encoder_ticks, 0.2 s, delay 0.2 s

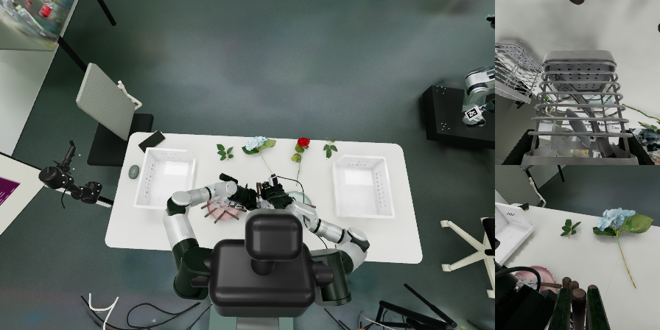R joints -32 -45 46 -125 2 49 -29, 377 -46 250, 71 46 -53, 42 -88 -21, 13. L joints -73 43 -87 -77 133 32 -20, 312 -12 138, -14 -72 -68, 96 6 -26, 78. Camera 49 44 1434, 35 0 -94, 1 -100 0
1683,1533,2573,627,2066,2605,1717,13,1213,2543,1053,1175,3559,2413,1816,78

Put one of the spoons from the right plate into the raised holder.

1709,1544,2565,638,2075,2583,1706,26,1214,2543,1053,1175,3559,2413,1816,36
